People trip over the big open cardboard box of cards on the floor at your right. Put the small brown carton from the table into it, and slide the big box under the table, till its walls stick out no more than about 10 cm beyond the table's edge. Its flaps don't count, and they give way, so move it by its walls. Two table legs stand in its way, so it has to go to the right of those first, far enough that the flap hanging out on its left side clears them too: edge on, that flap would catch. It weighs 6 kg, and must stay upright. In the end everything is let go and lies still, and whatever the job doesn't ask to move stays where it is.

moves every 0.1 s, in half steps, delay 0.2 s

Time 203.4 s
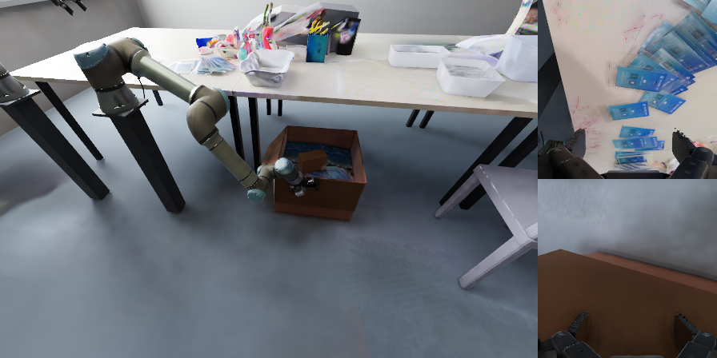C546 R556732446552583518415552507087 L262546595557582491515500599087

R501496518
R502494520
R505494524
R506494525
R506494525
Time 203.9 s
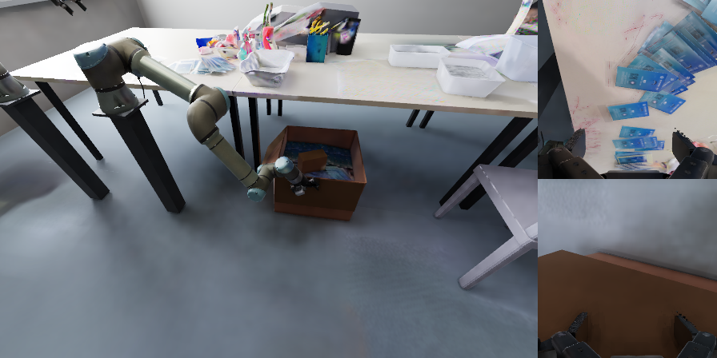C546 R556732446552583517415552508087 L262546595557582491515500599087

R500500500500500500500
R500500500
R499504490
R502502493
R496506495
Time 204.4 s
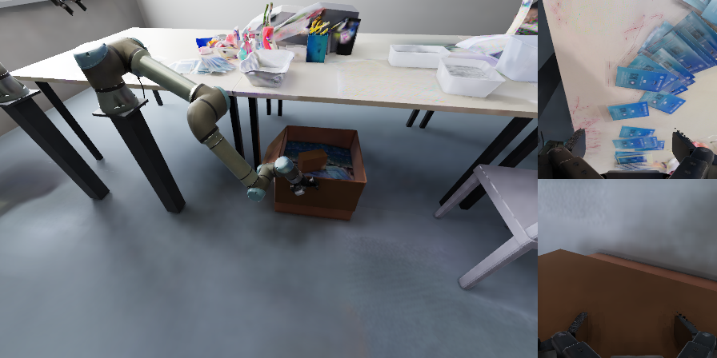C546 R556732446552583517415552508087 L262546595557582491515500599087

R496504501
R496504501
hold
hold
R506512498
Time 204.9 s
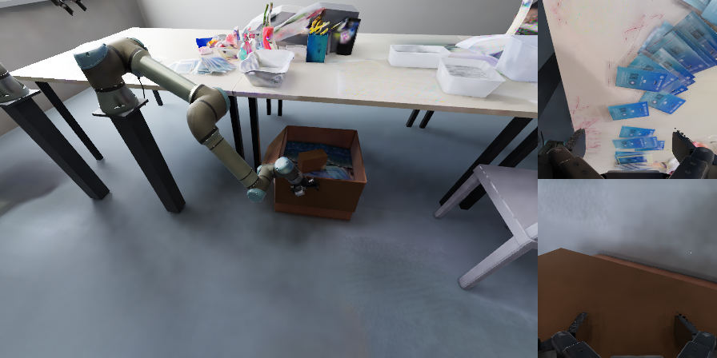C546 R556732445553583517415552508087 L262546595557582491515500599087

R511522496502498499500
R513526496
R507516502
R503504510
R500498513
R502494514
